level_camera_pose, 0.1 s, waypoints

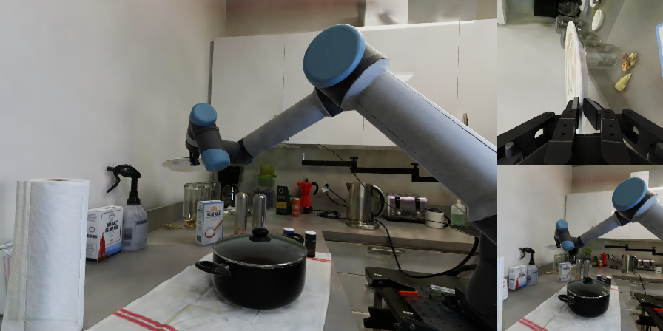R -222 -24 942, -30 42 86, 20 90 -38, 10. Camera 320, 0 0 100, 100 -4 0
R445494486470542586520590462010

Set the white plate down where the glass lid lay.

R446491485469542586521591463000
